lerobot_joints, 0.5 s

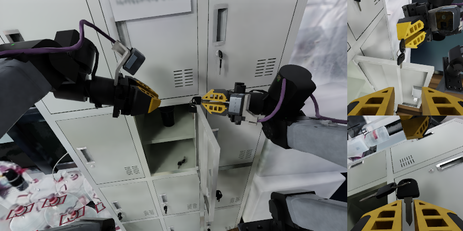R joints -2 53 26 46 -77 -51, 217 -77 521, 25 97 8, 32 -16 94, 7. L joints -9 62 77 -67 60 47, 187 54 562, 16 -91 -39, -98 -18 2, 22. Camera -140 22 727, 83 -2 -56, -9 -99 -10
{"right_j1.pos": -2.1, "right_j2.pos": 52.9, "right_j3.pos": 26.2, "right_j4.pos": 46.1, "right_j5.pos": -76.9, "right_j6.pos": -50.9, "right_grip.pos": 7, "left_j1.pos": -9.4, "left_j2.pos": 62.0, "left_j3.pos": 77.3, "left_j4.pos": -67.0, "left_j5.pos": 60.4, "left_j6.pos": 47.0, "left_grip.pos": 24}

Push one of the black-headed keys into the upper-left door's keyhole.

{"right_j1.pos": 7.0, "right_j2.pos": 52.4, "right_j3.pos": 35.0, "right_j4.pos": 20.2, "right_j5.pos": -75.7, "right_j6.pos": -75.7, "right_grip.pos": 0, "left_j1.pos": -9.4, "left_j2.pos": 62.0, "left_j3.pos": 77.3, "left_j4.pos": -67.0, "left_j5.pos": 60.4, "left_j6.pos": 47.0, "left_grip.pos": 24}
